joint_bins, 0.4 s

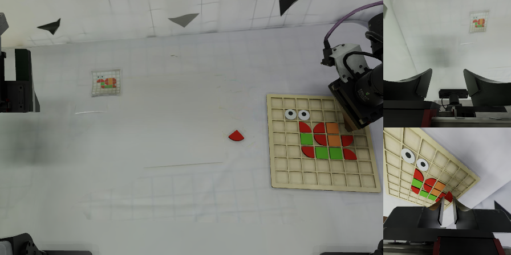R joints 1 97 59 -44 -5 -29, 286 -306 43, 14 8 -99, 52 -86 0, 23. L joints 10 76 63 -52 4 9, 275 349 148, 42 -1 -91, -1 -100 0, 87. Camera 6 11 682, 39 2 -92, 1 -100 -2

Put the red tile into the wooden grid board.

128 129 129 127 128 128 54 128 128 128 128 128 128 255
